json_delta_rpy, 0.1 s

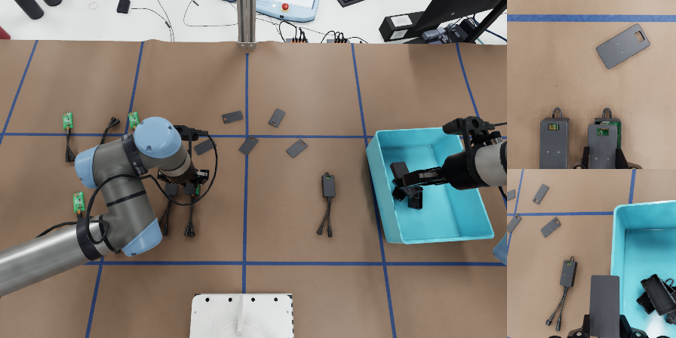R 383 -405 176, 11 32 -94, 12 -94 -30, 38. L 425 156 38, 0 0 -100, -3 -100 0, 34. Camera 193 -21 796, 34 -1 -94, -1 -100 1

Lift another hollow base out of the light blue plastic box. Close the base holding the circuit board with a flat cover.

{"right": {"grip": 0.00}, "left": {"position": {"x": 0.1, "y": 0.0, "z": -0.6}, "grip": 0.00}}
